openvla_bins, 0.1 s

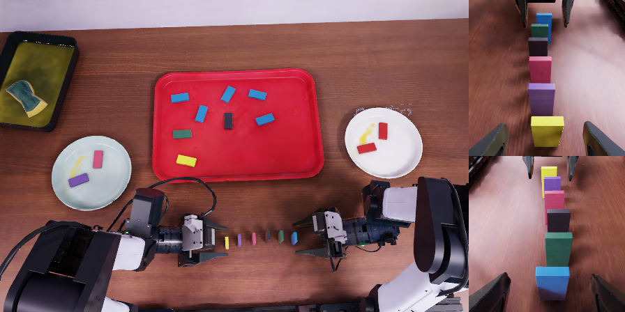R 142 179 863, -92 19 34, -5 -93 37, 53. L -27 185 858, 92 11 38, 4 92 -38, 53. Camera 902, 0 -36 -93

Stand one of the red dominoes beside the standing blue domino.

129 127 126 131 129 130 143 126 125 123 135 129 125 143
